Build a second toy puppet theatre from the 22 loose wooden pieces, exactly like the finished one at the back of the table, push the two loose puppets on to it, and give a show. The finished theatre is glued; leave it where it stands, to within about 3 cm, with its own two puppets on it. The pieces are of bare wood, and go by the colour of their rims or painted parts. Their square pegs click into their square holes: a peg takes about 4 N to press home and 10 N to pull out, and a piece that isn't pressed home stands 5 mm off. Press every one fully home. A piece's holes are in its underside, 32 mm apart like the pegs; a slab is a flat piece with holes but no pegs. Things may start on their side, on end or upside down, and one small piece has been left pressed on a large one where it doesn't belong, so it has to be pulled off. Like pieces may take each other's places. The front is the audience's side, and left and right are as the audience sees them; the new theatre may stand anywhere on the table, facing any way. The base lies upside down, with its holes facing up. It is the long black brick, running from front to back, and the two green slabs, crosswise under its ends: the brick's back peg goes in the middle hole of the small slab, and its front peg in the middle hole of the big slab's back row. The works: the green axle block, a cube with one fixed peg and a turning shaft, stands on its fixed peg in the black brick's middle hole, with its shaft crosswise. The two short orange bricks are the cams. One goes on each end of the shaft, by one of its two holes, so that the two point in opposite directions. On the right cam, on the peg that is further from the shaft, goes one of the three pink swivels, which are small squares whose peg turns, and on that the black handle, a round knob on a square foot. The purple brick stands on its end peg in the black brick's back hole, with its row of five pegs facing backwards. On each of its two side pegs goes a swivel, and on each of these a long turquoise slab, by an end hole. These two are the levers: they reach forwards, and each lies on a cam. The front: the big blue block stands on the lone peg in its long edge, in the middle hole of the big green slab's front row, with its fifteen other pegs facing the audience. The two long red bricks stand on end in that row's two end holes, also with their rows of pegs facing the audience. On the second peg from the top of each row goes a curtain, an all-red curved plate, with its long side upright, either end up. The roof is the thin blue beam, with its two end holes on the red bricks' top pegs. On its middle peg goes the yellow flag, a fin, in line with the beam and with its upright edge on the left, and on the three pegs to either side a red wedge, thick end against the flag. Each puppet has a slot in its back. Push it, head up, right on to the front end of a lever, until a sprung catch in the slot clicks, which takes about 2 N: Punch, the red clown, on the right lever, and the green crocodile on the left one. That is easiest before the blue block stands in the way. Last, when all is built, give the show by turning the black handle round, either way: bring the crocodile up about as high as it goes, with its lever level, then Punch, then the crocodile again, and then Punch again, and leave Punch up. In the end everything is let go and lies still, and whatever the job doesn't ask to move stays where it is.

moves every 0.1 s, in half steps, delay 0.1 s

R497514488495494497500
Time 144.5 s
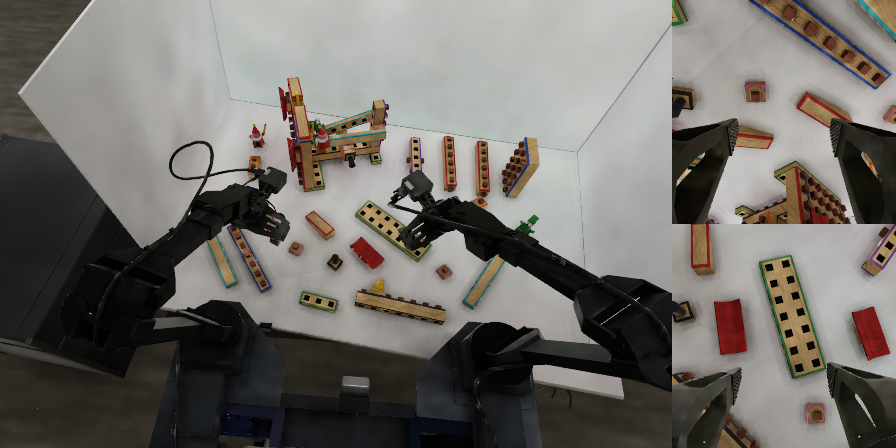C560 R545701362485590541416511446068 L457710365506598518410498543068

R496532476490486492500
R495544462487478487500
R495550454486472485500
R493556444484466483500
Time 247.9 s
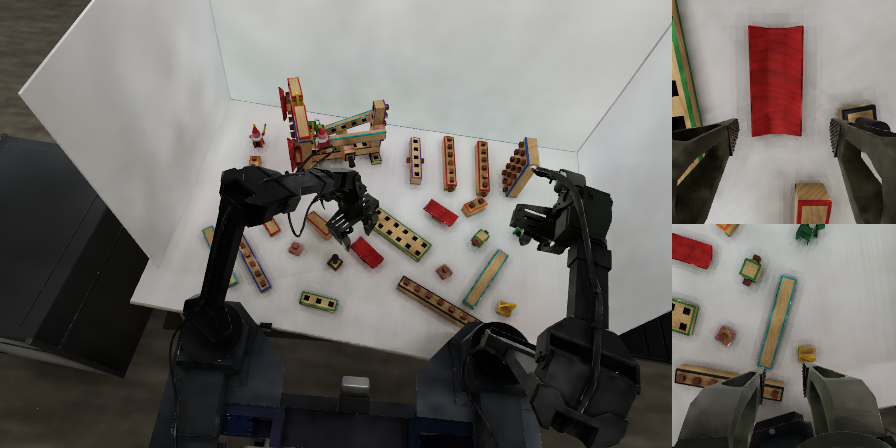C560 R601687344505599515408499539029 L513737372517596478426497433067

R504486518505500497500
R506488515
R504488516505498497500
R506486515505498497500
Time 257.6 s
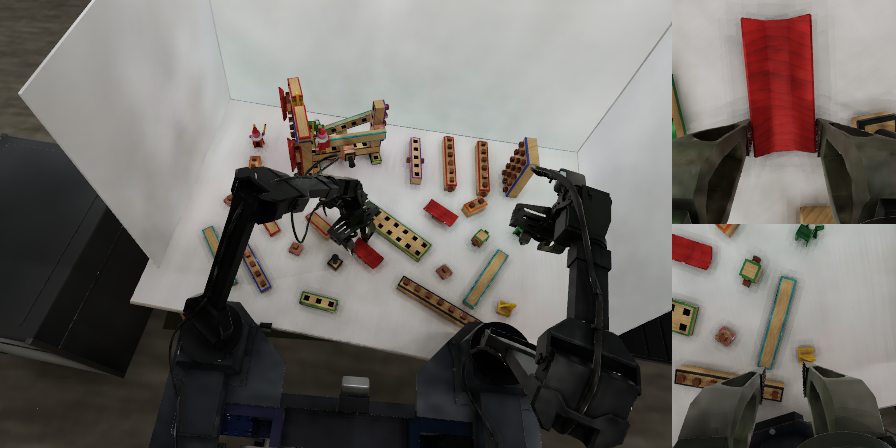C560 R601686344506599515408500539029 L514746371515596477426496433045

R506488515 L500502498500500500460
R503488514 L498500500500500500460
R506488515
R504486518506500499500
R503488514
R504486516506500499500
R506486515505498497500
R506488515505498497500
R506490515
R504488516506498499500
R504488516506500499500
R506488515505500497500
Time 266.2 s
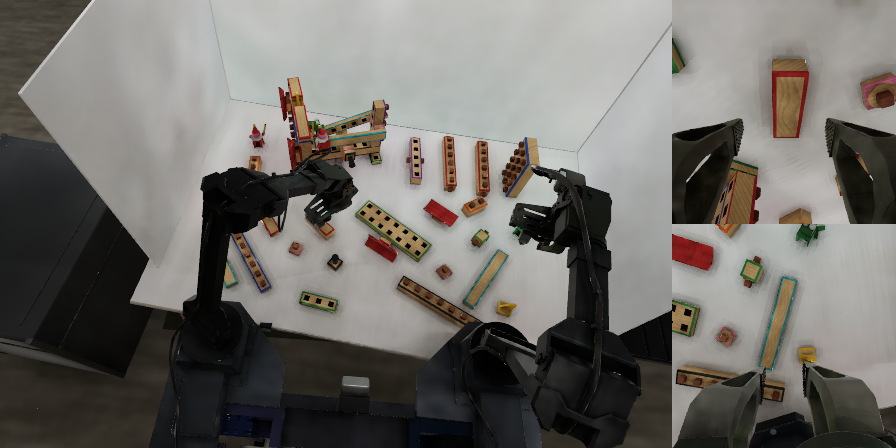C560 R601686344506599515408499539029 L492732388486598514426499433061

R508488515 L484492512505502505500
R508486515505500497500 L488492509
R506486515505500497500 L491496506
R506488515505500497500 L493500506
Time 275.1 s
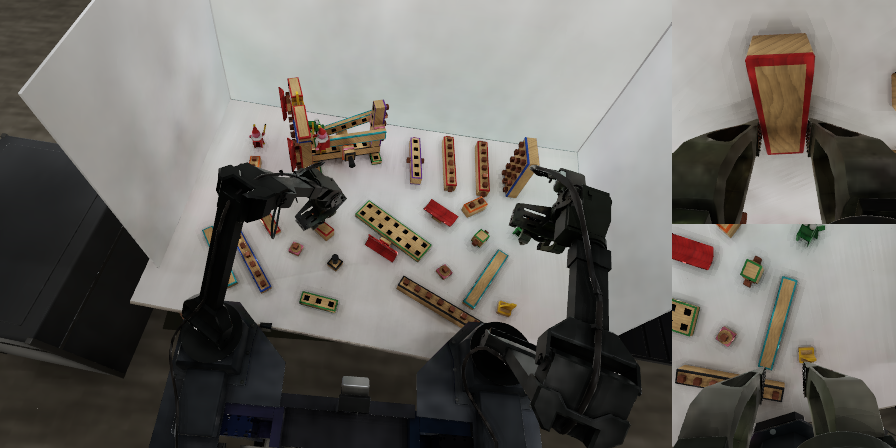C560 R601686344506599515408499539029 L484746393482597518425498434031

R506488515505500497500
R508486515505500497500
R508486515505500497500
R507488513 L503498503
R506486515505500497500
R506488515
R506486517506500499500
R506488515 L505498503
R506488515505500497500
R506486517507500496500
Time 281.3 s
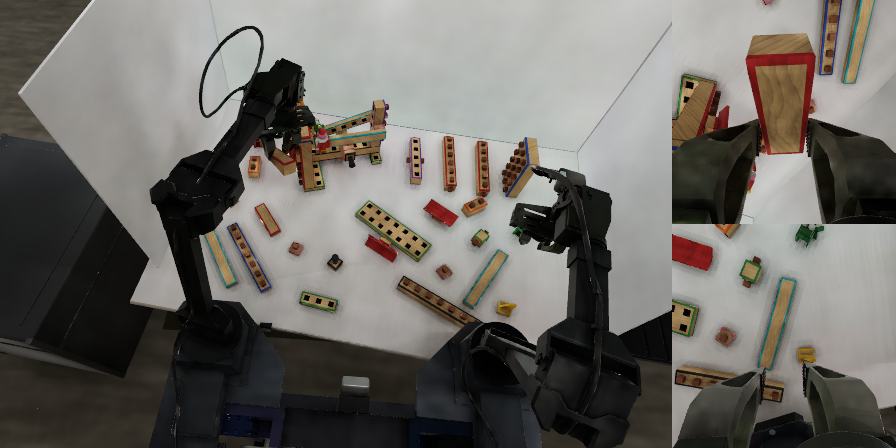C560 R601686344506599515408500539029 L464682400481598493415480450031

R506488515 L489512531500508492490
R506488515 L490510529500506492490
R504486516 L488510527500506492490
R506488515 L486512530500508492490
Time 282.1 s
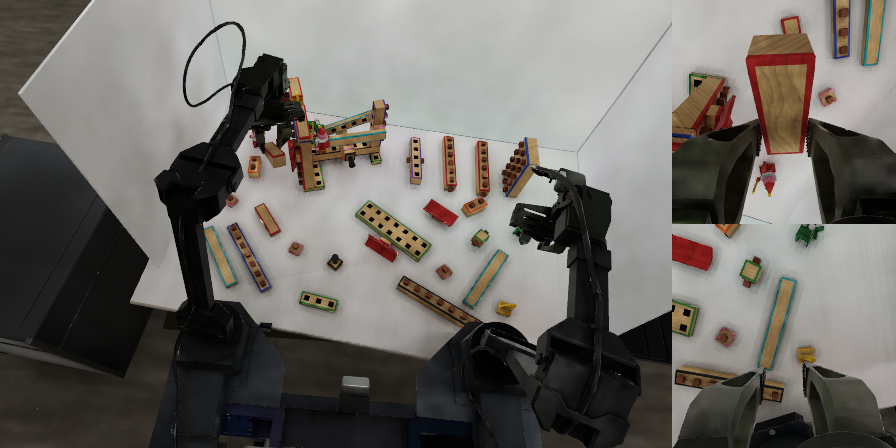C560 R601686344506599515408500539029 L459687409489599492409487462031

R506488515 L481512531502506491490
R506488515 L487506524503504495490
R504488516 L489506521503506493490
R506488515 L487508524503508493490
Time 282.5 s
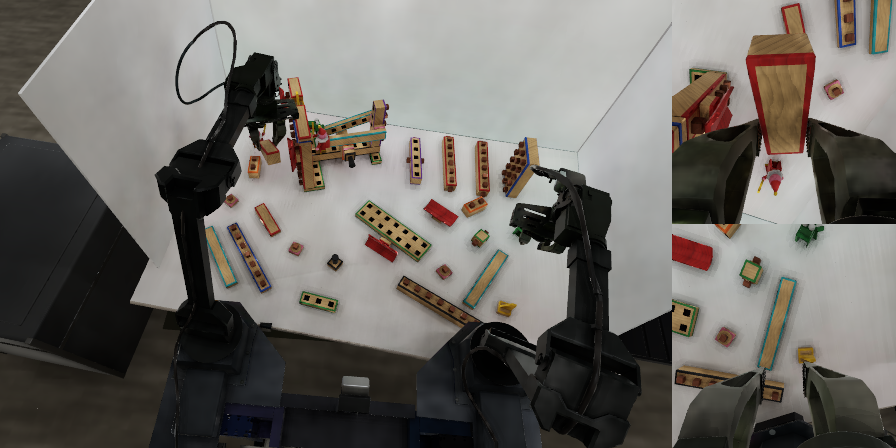C560 R601686344506599515408500539029 L456690413493599492406490466031

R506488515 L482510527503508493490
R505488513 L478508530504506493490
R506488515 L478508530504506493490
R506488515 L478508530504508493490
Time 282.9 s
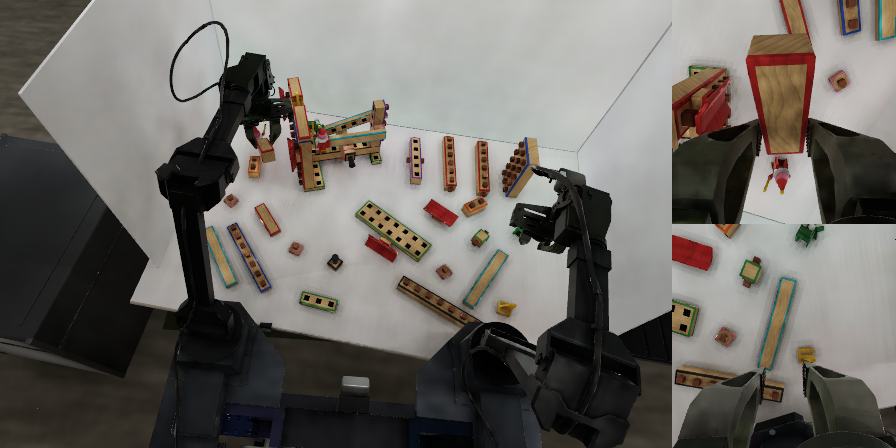C560 R601686344506599515408500539029 L453692417496600492404494471031

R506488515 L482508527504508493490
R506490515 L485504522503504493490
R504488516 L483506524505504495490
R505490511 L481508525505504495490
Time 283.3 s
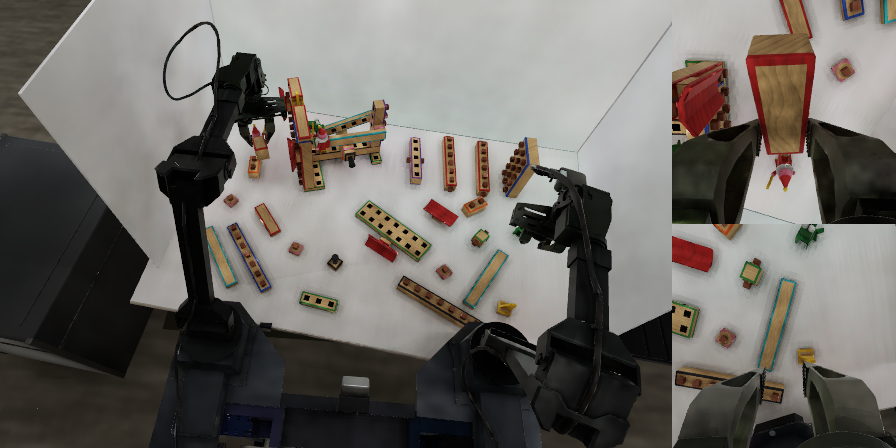C560 R601686344506599516408500539029 L450695421499600493403497476031

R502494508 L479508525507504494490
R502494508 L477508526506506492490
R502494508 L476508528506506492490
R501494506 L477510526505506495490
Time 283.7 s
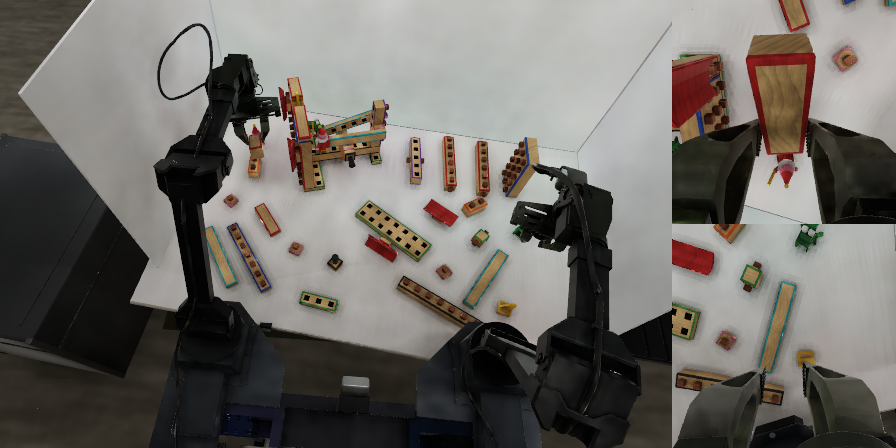C560 R601686345507598516408500539029 L447697424502600494402501480031

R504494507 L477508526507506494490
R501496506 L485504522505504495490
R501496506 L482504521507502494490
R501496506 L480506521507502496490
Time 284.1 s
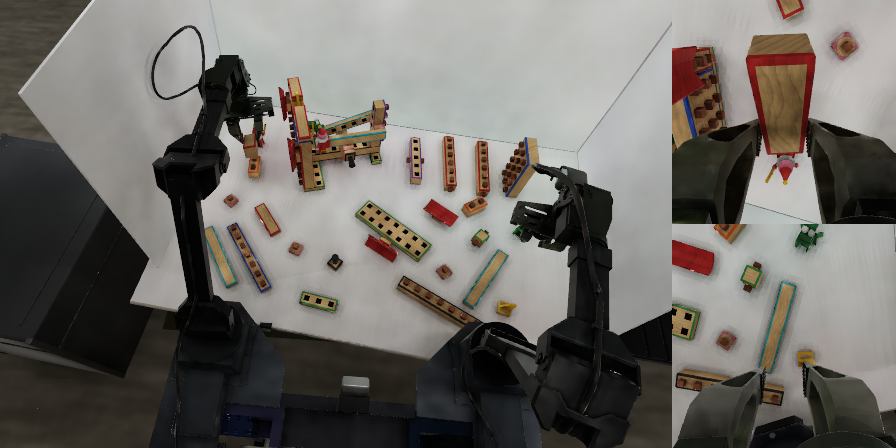C560 R601686345507598517408500539029 L443700427505600495401504484031

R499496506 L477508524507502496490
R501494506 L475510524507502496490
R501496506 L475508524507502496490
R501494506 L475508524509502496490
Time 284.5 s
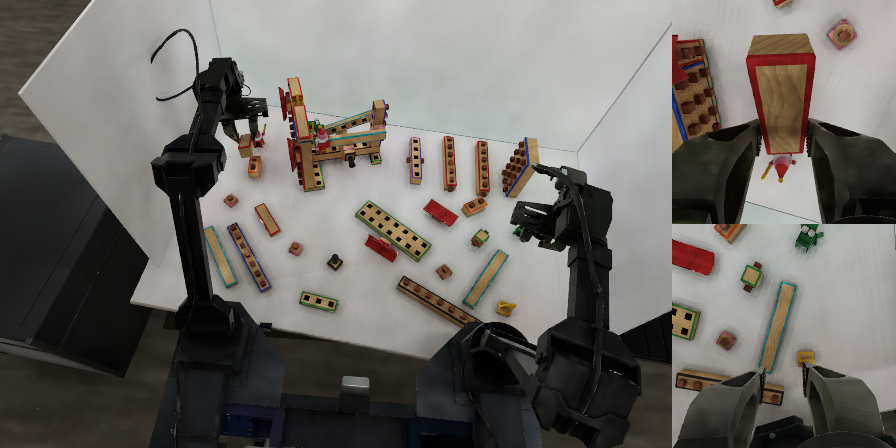C560 R601686345507598517408500539029 L439703430506600497401506486031

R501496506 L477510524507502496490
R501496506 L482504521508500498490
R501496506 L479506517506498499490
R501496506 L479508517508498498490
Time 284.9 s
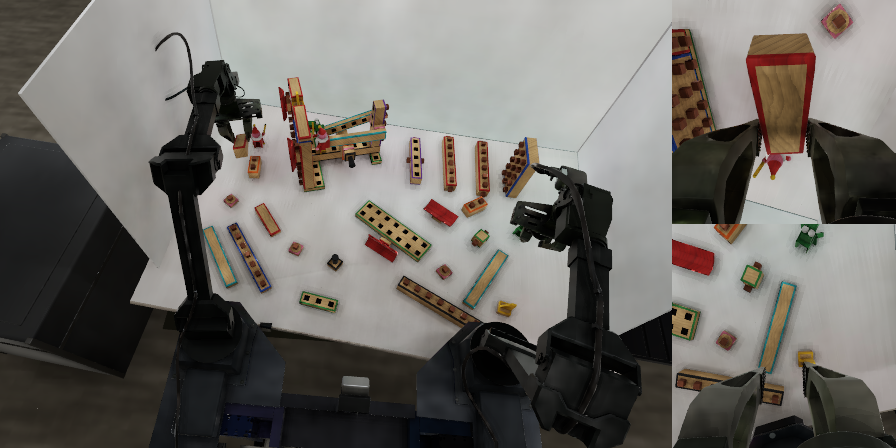C560 R601686345507598517408500539029 L436706433507600499401507487031

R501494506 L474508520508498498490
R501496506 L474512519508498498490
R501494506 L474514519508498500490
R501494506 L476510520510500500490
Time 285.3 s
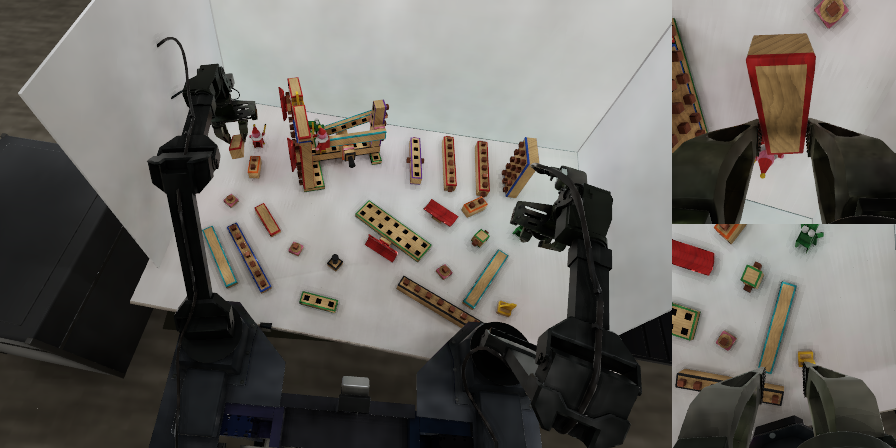C560 R601686345507598517408500539029 L432709435508600502401508487031

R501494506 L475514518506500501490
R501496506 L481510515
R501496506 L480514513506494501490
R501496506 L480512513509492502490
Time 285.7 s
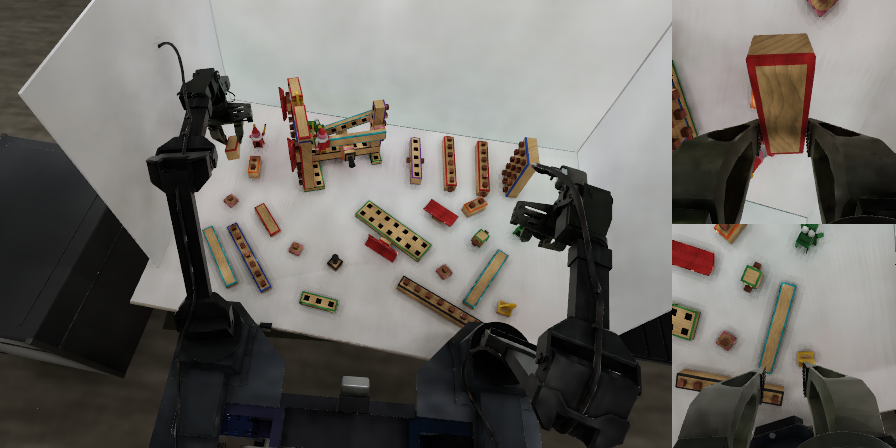C560 R601685345507598517408500539029 L428713437507600504401508487031

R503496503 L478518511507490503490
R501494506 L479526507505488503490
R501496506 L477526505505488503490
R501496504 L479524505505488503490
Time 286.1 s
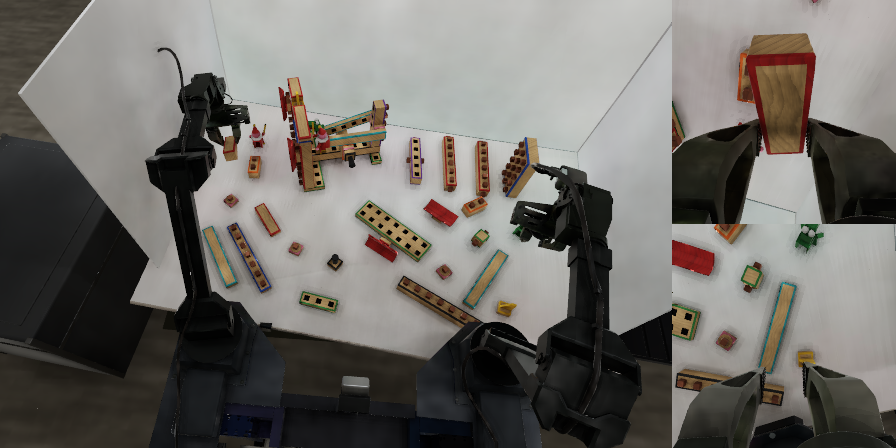C560 R601685345507598517408500539029 L425716439505600508402506483031

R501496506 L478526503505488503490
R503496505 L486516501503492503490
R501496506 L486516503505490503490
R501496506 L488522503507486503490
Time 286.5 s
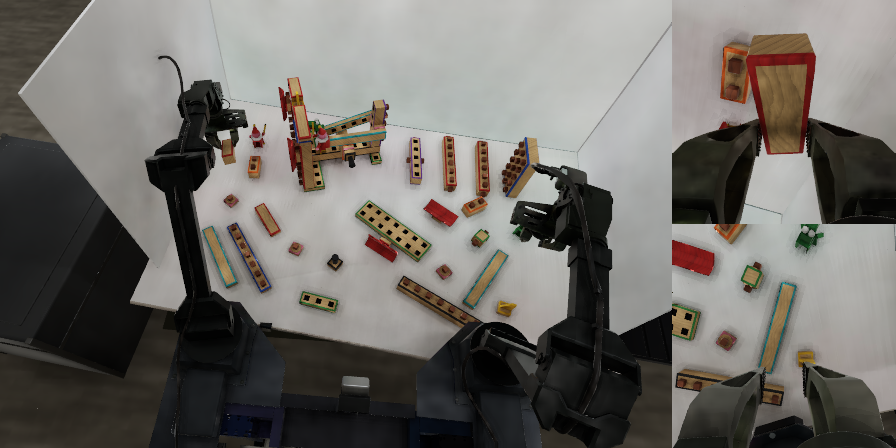C560 R601685345507598517408500539029 L422720440502600510403504478031

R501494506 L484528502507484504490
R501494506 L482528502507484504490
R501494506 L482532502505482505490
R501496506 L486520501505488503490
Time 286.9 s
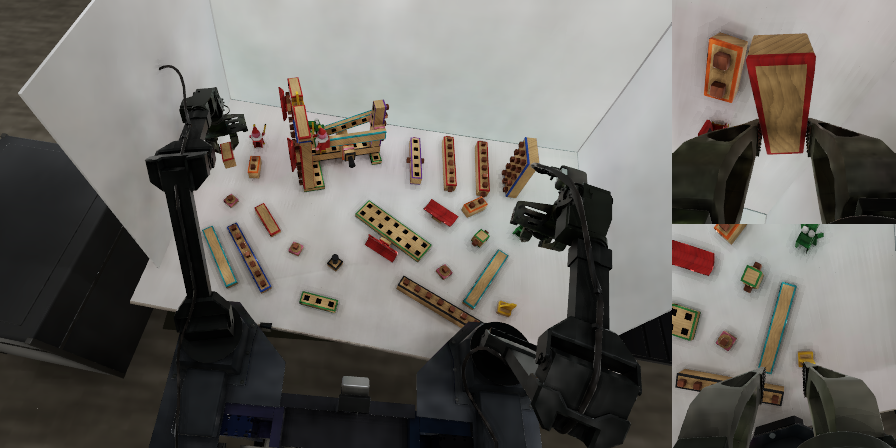C560 R601685345507598517408500539029 L420725441499599513405503470031

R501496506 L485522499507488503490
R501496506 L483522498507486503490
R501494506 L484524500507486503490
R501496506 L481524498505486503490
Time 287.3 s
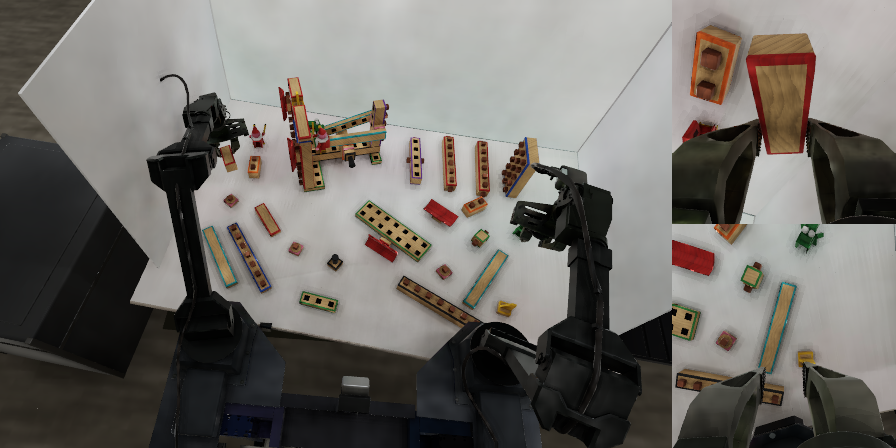C560 R601685345507598517408500539029 L419730441496599516406502465031

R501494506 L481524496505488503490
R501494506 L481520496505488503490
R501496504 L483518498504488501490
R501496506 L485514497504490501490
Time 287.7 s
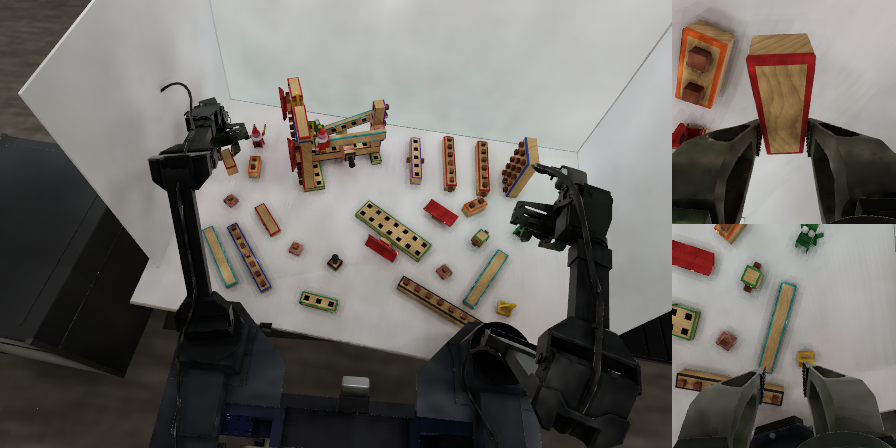C560 R601685345507598517408500539029 L419733441493598518408501461031

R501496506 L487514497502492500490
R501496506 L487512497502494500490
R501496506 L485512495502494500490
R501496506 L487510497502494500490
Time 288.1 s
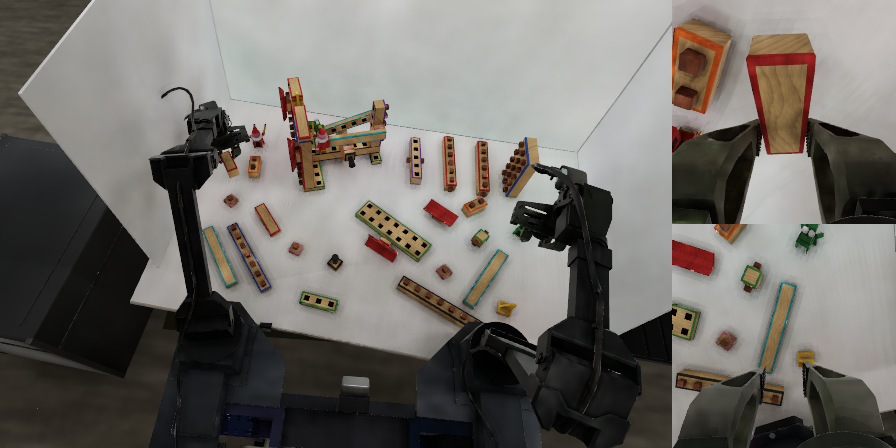C560 R601685345507598517408500539029 L418736441492598519409501459031

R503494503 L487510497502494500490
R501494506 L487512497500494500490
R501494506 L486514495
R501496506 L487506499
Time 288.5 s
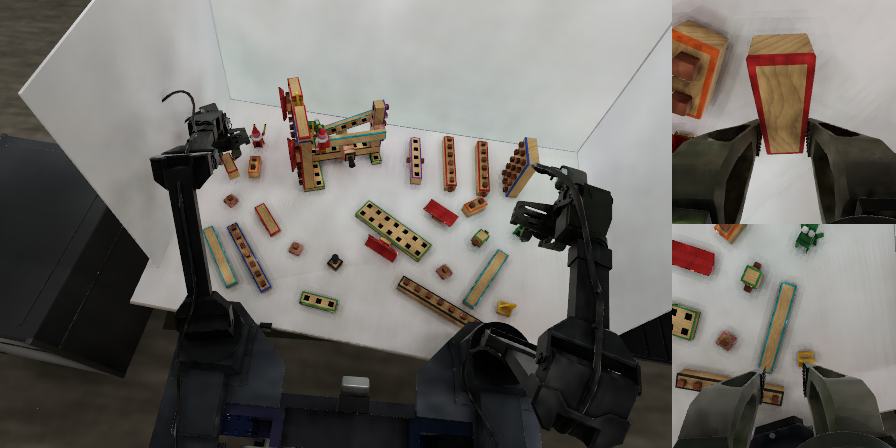C560 R601685345507598517408500539029 L418738441492598519409501458031

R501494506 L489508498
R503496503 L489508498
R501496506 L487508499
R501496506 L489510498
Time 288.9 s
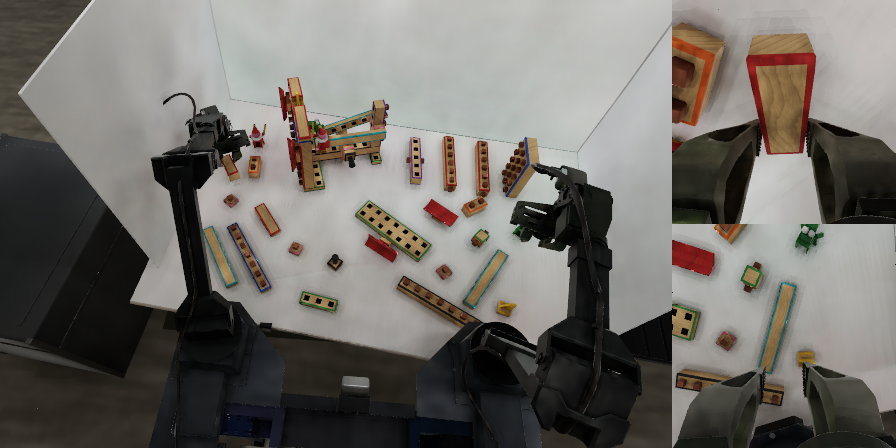C560 R601685345507598517408500539029 L418740441492598519409501458031

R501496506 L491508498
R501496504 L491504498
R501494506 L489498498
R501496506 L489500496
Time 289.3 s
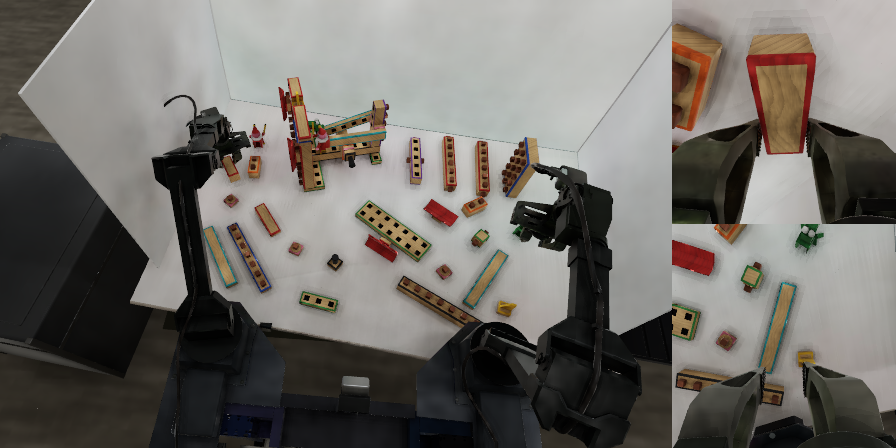C560 R601685345507598517408500539029 L418742441492598519409501458031

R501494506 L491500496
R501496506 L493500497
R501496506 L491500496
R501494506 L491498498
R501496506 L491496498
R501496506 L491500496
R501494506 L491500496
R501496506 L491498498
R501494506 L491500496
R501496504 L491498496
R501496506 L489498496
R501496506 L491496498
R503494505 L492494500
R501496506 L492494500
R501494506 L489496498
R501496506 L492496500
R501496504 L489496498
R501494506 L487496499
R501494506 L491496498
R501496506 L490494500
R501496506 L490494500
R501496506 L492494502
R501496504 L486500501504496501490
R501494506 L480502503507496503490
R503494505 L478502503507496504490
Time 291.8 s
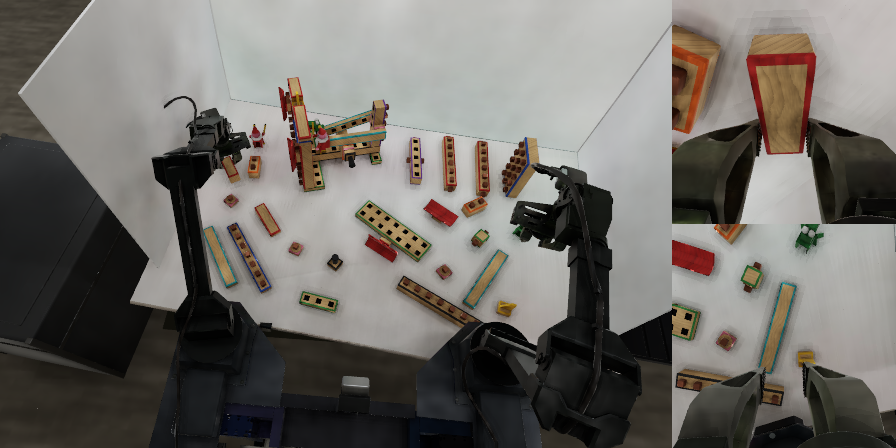C560 R601685345507598517408500539029 L418742441492598520409501458031

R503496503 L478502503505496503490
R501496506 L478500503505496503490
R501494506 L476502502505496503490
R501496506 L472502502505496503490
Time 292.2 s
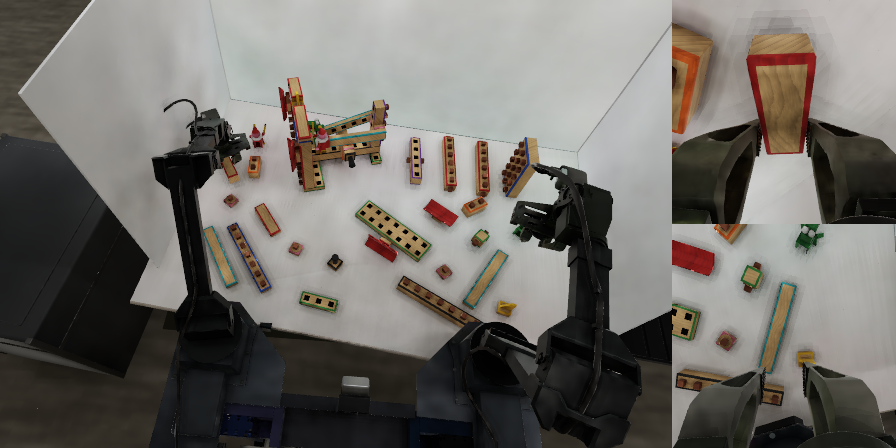C560 R601685345507598517408500539029 L417743442490597522409500458031

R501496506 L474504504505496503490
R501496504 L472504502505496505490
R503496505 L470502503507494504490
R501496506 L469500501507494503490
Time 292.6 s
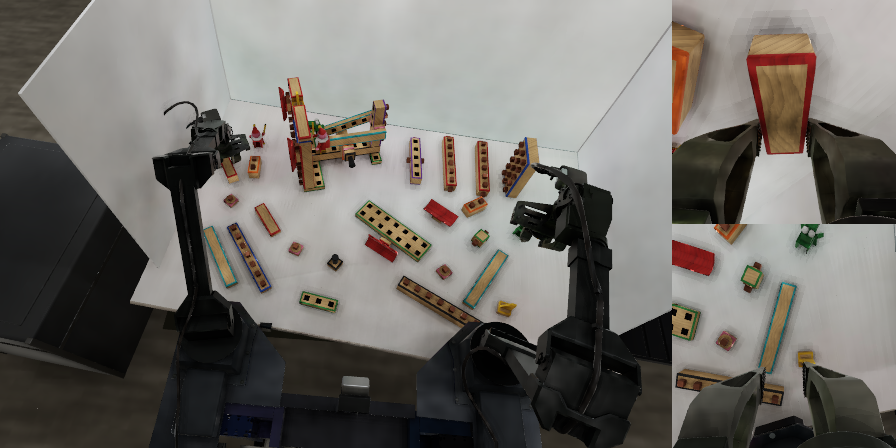C560 R601685345507598517408500539029 L416744443488596525409499459031

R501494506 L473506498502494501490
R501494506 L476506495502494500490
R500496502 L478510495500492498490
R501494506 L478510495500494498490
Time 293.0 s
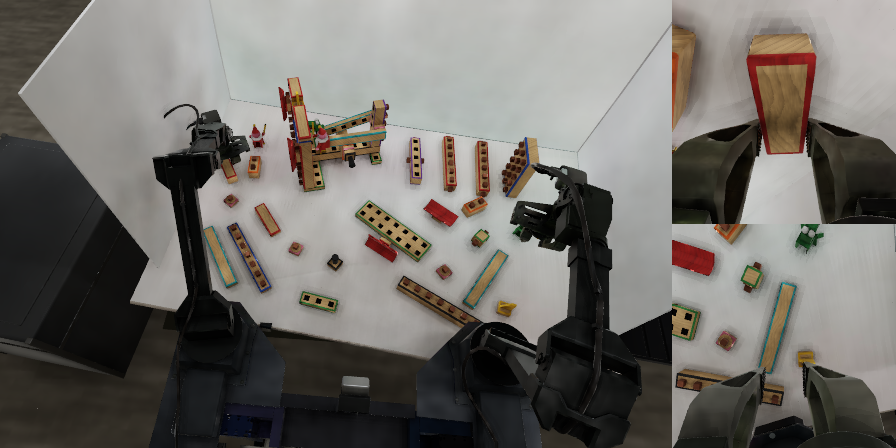C560 R601685345507598517408500539029 L415745443487596526409499460031

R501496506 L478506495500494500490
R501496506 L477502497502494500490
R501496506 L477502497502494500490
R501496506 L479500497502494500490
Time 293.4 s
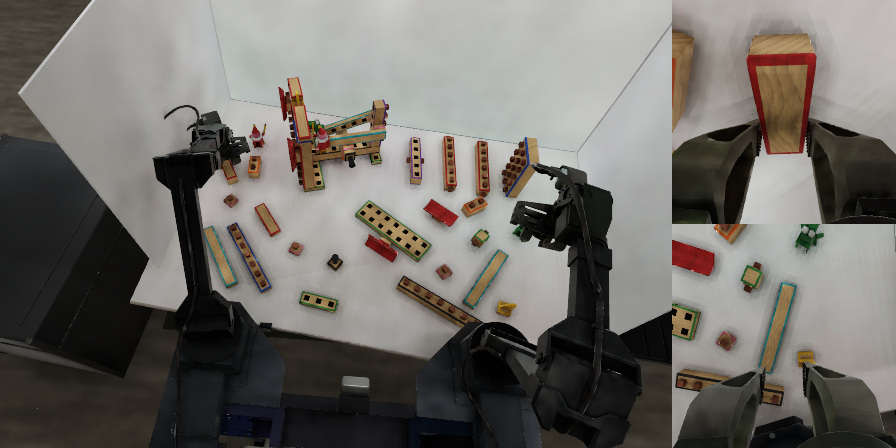C560 R601685345507598517408500539029 L415746443487596526409499459031

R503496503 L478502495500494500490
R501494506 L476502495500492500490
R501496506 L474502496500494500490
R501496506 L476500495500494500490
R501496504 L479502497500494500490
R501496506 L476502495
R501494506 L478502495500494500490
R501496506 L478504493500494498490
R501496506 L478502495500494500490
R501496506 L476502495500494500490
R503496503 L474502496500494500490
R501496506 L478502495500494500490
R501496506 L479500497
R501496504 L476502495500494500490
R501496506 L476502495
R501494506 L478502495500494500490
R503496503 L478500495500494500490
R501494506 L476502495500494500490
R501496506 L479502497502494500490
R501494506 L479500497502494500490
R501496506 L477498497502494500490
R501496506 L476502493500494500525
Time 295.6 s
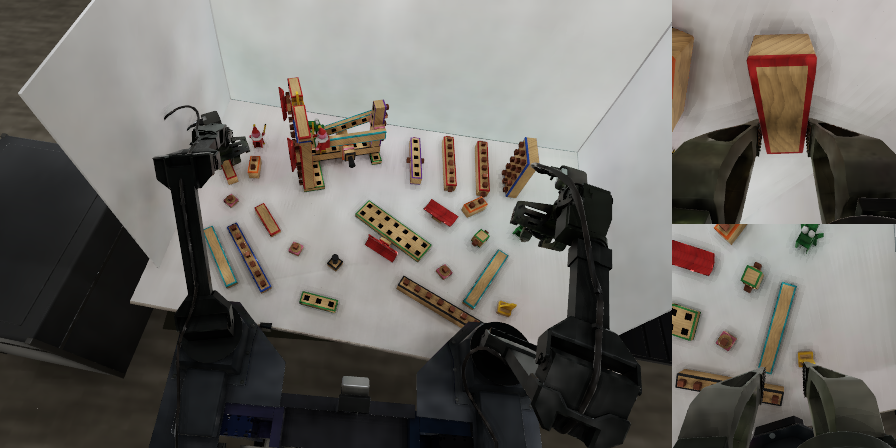C560 R601685345507598517408500539029 L415746443487596526409499459031

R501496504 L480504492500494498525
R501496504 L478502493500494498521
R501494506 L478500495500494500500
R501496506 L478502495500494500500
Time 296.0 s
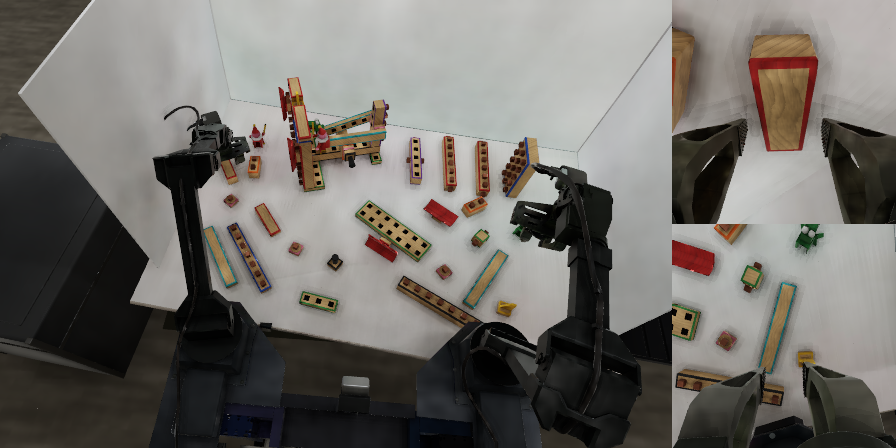C560 R601685345507598517408500538029 L415746443487596526409499459055

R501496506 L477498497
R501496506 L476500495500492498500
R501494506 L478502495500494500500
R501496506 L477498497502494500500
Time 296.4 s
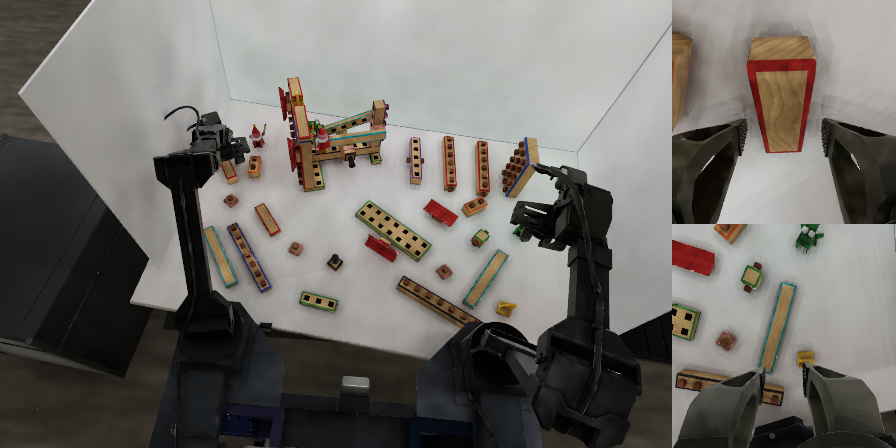C560 R601685345507598517408500538029 L415746443487596526409499459055

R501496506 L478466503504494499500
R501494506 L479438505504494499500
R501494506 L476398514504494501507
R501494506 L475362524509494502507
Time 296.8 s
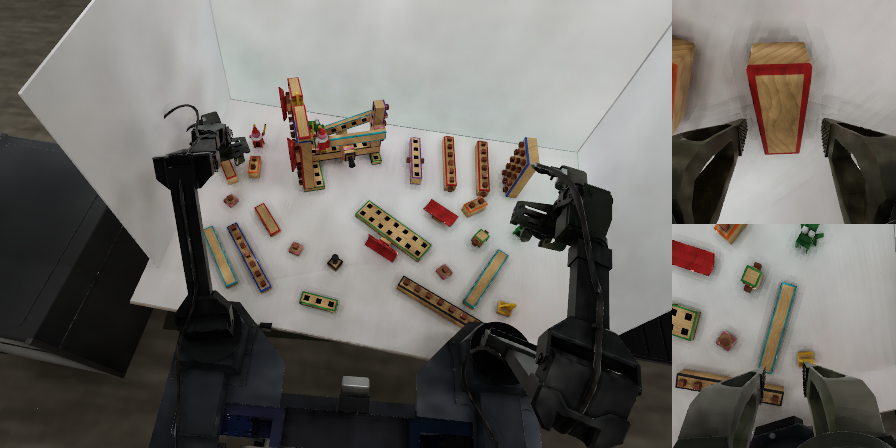C560 R601685345507598517408500538029 L415744442487596523409498459056

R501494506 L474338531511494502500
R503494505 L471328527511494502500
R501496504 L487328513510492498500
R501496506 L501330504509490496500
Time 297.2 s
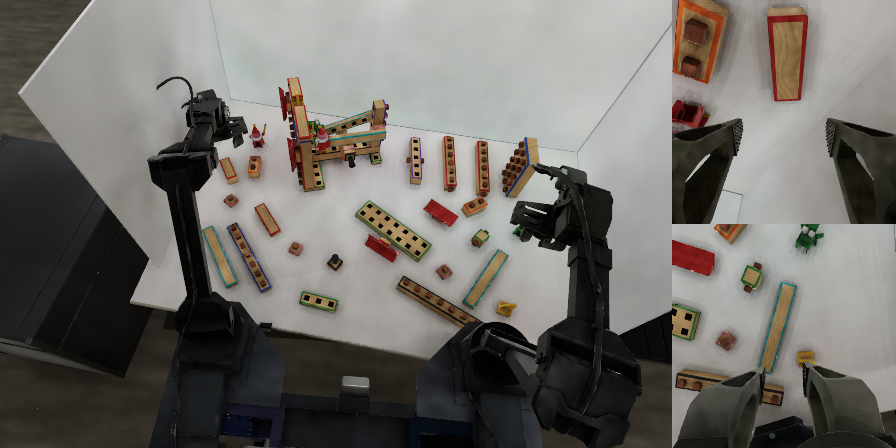C560 R601685345507598517408500538029 L417725444488597523408498460061

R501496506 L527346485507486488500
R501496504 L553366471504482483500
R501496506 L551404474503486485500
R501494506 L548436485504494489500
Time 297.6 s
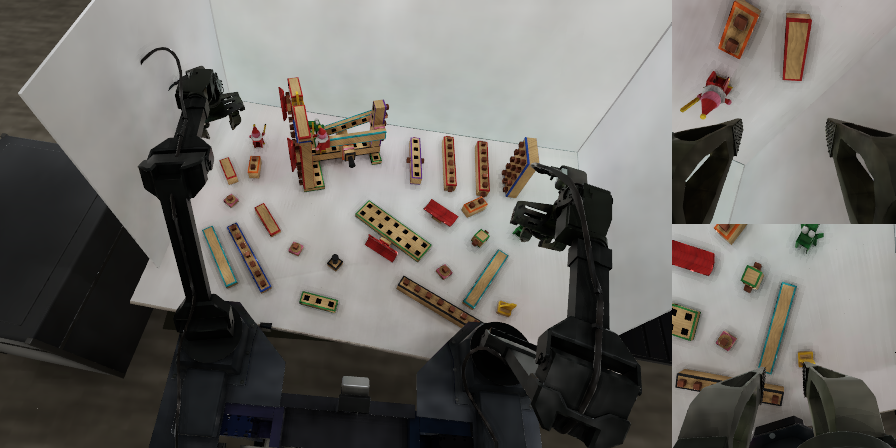C560 R601685345507598517408500538029 L421704439492597521413503452061

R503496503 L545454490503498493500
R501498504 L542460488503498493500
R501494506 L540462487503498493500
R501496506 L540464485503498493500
